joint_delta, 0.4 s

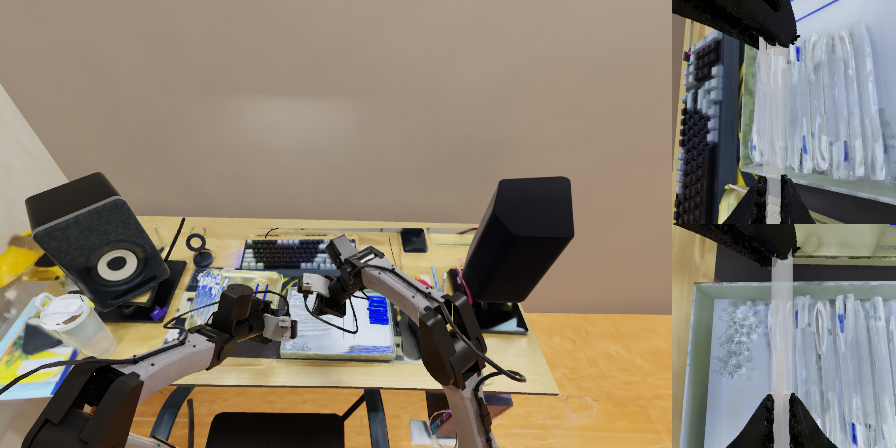R joints 34 126 106 -54 -31 -51, 355 34 102, -9 56 -83, 99 1 -10, 9. L joints -22 85 38 9 17 74, 347 120 104, 59 -55 -59, -71 0 -70, 9. Camera -92 1 886, 70 -2 -71, 1 -100 3

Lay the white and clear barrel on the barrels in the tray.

R501500500501504501493 L500501500500499500495
